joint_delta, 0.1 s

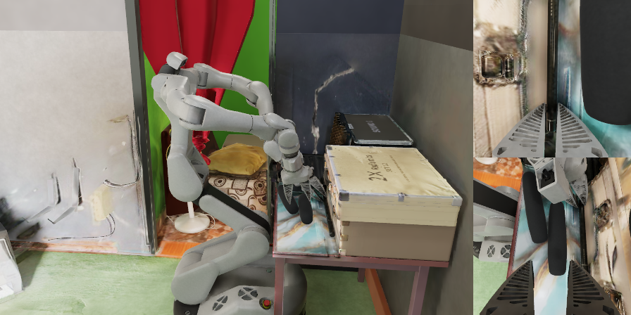R joints 10 -78 -109 -109 22 -18 54, 265 -257 112, 18 34 -92, 98 3 21, 68. L joints 5 5 113 -84 -66 64 31, 382 -39 23, 71 -1 -70, -70 0 -71, 19. Base. Camera 178 -1789 840, -10 93 -34, 99 11 0

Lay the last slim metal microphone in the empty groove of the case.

R500500500500500500500502 L484488527512474477507501 B500500500
